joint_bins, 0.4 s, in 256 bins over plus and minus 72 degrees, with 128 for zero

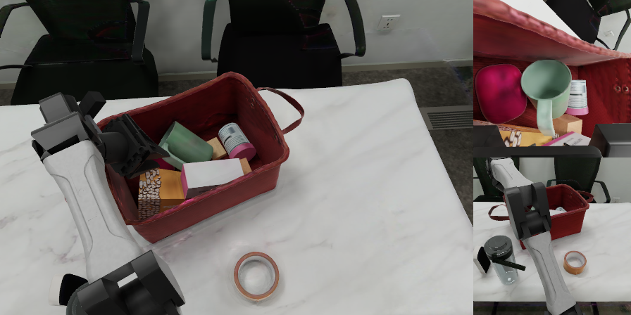R joints 31 140 143 -75 38 -9, 473 153 150, 52 -41 -75, 37 -68 63, 33. Camera 148 -12 765, 47 1 -88, 0 -100 -1

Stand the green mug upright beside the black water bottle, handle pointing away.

128 128 126 129 128 128 116
